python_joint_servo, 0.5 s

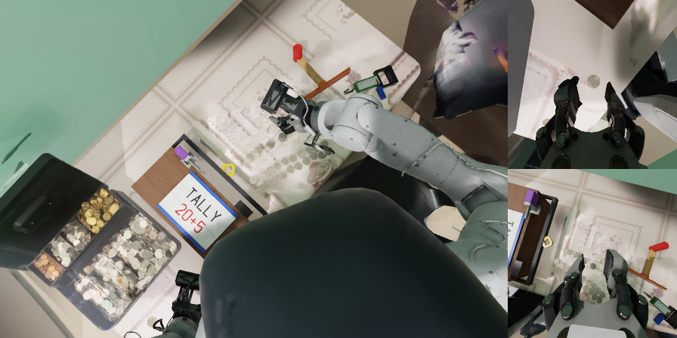R joints -59 -39 49 -114 -39 0 50, 440 -124 191, 50 50 -71, 71 -71 0, 36. L joints 67 -19 19 -125 39 48 -4, 54 232 16, 32 -18 -93, -50 -87 -1, 44. Camera 190 20 1054, 15 -5 -99, -32 -95 0
right.servo_j([-1.036, -0.687, 0.856, -1.982, -0.681, -0.007, 0.871])
right.gripper.move(0.036)
left.servo_j([1.174, -0.332, 0.330, -2.189, 0.680, 0.835, -0.073])
left.gripper.move(0.044)

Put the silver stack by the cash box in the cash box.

left.servo_j([1.198, -0.345, 0.264, -2.191, 0.700, 0.816, -0.154])
left.gripper.move(0.000)
